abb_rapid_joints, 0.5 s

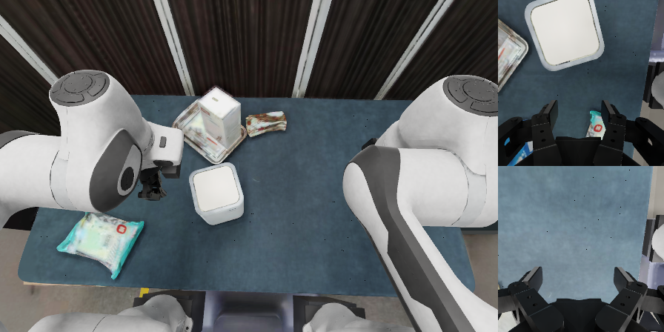R joints 1 -41 -1 -153 -1 113 45, 332 -252 317, 1 -1 -100, -100 -1 -1, 85. L joints -1 -40 -5 -154 -4 114 40, 329 211 303, -1 0 -100, -100 -3 1, 52. Camera 126 -5 893, 39 2 -92, 4 -100 -1
T_ROB_R: MoveAbsJ [0.9,-41.4,-1.1,-153.3,-1.0,112.6,45.0], vmax, fine, tool0;
T_ROB_R: g_MoveTo 84.9;
T_ROB_L: MoveAbsJ [-1.4,-39.6,-4.8,-154.0,-3.6,113.8,39.6], vmax, fine, tool0;
T_ROB_L: g_MoveTo 52.3;

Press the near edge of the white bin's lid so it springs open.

T_ROB_L: MoveAbsJ [-4.6,-34.6,-15.8,-156.0,-10.7,121.6,20.7], vmax, fine, tool0;
T_ROB_L: g_MoveTo 0.0;
